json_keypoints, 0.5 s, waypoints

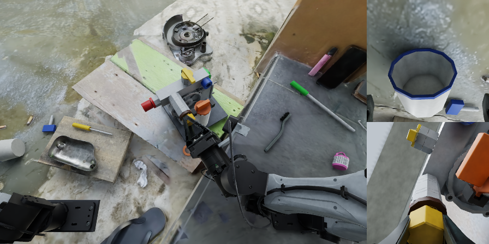R 226 -19 289, 86 51 0, 22 -37 -90, 28. L 210 706 100, 9 -19 -98, 97 26 4, 98. Camera 54 0 692, 39 0 -92, 0 -100 0
{"right": {"points": [123.3, -80.4, 289.1, 221.3, -10.2, 310.1, 231.6, -27.9, 267.0]}, "left": {"points": [199.3, 728.8, 217.8, 266.7, 721.5, 102.6, 153.2, 691.4, 98.1]}}

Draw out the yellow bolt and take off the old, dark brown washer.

{"right": {"points": [123.5, -80.4, 289.4, 224.4, -15.2, 297.5, 228.7, -22.7, 279.4]}, "left": {"points": [202.9, 718.3, 175.9, 268.1, 709.6, 59.4, 153.6, 680.3, 57.5]}}
